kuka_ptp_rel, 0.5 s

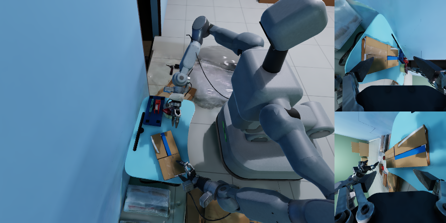R joints 15 40 -80 108 139 -18 1, 394 60 136, 10 84 -54, 17 -55 -82, 101. L joints 48 11 40 -114 -137 0 29, 381 303 129, 70 -55 -45, 16 -50 85, 101. Camera 433 573 1082, 0 -55 -83, -100 -1 0

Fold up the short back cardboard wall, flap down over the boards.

R: PTP_REL {A1 0.18, A2 -10.06, A3 0.44, A4 4.79, A5 -2.78, A6 -5.20, A7 -3.74}
R: GRIP(101.1)
L: PTP_REL {A1 1.11, A2 4.35, A3 4.62, A4 -5.31, A5 -1.33, A6 -8.37, A7 3.81}
L: GRIP(101.4)
